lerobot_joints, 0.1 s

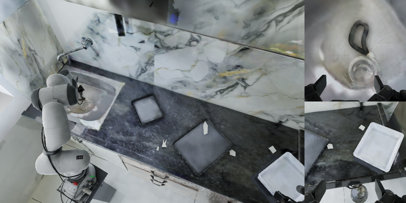R joints -2 -65 -9 -162 -6 127 -6, 348 -526 599, 50 -1 -87, -1 -100 1, 89. L joints 35 49 10 -101 -8 155 -17, 469 944 150, 3 12 -99, 90 -43 -2, 89. Camera 15 -30 1534, 44 24 -86, 48 -88 0
{"right_j1.pos": -2.0, "right_j2.pos": -65.1, "right_j3.pos": -9.2, "right_j4.pos": -162.4, "right_j5.pos": -6.1, "right_j6.pos": 127.1, "right_j7.pos": -6.2, "right_grip.pos": 100, "left_j1.pos": 34.9, "left_j2.pos": 48.9, "left_j3.pos": 9.9, "left_j4.pos": -101.5, "left_j5.pos": -8.1, "left_j6.pos": 155.4, "left_j7.pos": -16.8, "left_grip.pos": 100}

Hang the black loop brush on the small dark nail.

{"right_j1.pos": -2.0, "right_j2.pos": -65.1, "right_j3.pos": -9.2, "right_j4.pos": -162.4, "right_j5.pos": -6.1, "right_j6.pos": 127.1, "right_j7.pos": -6.2, "right_grip.pos": 100, "left_j1.pos": 37.2, "left_j2.pos": 58.7, "left_j3.pos": 8.4, "left_j4.pos": -89.7, "left_j5.pos": -9.0, "left_j6.pos": 154.8, "left_j7.pos": -16.6, "left_grip.pos": 100}
